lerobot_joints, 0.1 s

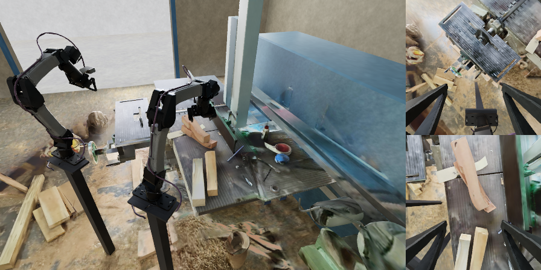R joints -8 107 101 -66 -18 -44, 422 -296 209, 33 27 -91, 63 -78 -1, 90. L joints 14 74 90 -79 7 11, 272 339 316, 48 0 -88, 2 -100 1, 90. Camera -468 -782 832, 72 38 -58, 47 -88 0
{"right_j1.pos": -8.4, "right_j2.pos": 107.4, "right_j3.pos": 100.7, "right_j4.pos": -65.9, "right_j5.pos": -18.3, "right_j6.pos": -44.1, "right_grip.pos": 100, "left_j1.pos": 13.8, "left_j2.pos": 73.5, "left_j3.pos": 90.0, "left_j4.pos": -78.7, "left_j5.pos": 6.5, "left_j6.pos": 11.3, "left_grip.pos": 100}

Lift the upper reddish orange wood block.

{"right_j1.pos": -6.8, "right_j2.pos": 117.4, "right_j3.pos": 111.0, "right_j4.pos": -68.9, "right_j5.pos": -23.0, "right_j6.pos": -55.3, "right_grip.pos": 100, "left_j1.pos": 13.8, "left_j2.pos": 73.5, "left_j3.pos": 90.0, "left_j4.pos": -78.7, "left_j5.pos": 6.5, "left_j6.pos": 11.3, "left_grip.pos": 100}
